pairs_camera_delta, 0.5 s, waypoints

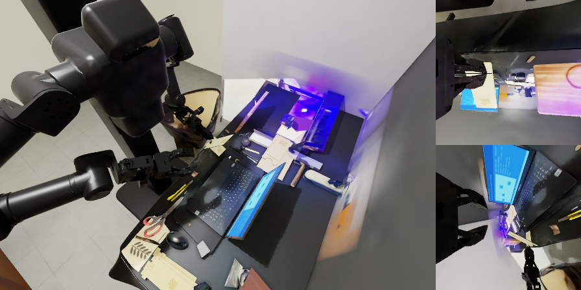R -95 63 746, 80 -8 60, -39 -82 42, 49. L -38 -41 1146, 75 66 -7, 28 -42 -87, 3. Camera 930, 1 -62 -78

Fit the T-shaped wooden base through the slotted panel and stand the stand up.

R: position x=+0 y=+0 z=+0 rotation rx=-0.2 ry=-0.2 rz=+0.3 grip=+1 | L: position x=-2 y=+7 z=+4 rotation rx=-0.4 ry=+0.0 rz=-0.1 grip=-3
